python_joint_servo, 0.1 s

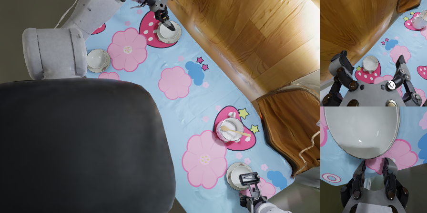R joints -10 -58 -19 -47 -49 -53 18, 499 -273 14, 1 19 -98, 100 -4 0, 51. L joints 101 -69 -136 -112 34 -49 -67, 352 457 230, 75 -29 -60, -37 -93 -1, 121. Camera 187 -7 1034, 3 17 -99, 98 -20 0
right.servo_j([-0.174, -1.008, -0.331, -0.828, -0.858, -0.919, 0.323])
right.gripper.move(0.051)
left.servo_j([1.771, -1.196, -2.378, -1.953, 0.597, -0.858, -1.163])
left.gripper.move(0.121)

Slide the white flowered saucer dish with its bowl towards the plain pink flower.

right.servo_j([-0.174, -1.038, -0.334, -0.823, -0.868, -0.924, 0.319])
right.gripper.move(0.049)
